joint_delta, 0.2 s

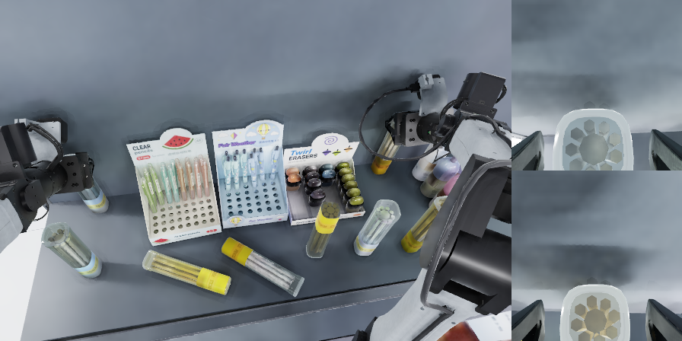R joints -36 103 76 -18 -29 -25, 437 -445 168, 78 4 -62, 3 -100 -2, 66. L joints 6 87 59 -12 5 6, 435 261 170, 77 -1 -64, -3 -100 -2, 69. Camera -25 -35 708, 58 -10 -81, -17 -99 0

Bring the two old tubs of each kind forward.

R500500500500500500496 L500500500500500500497
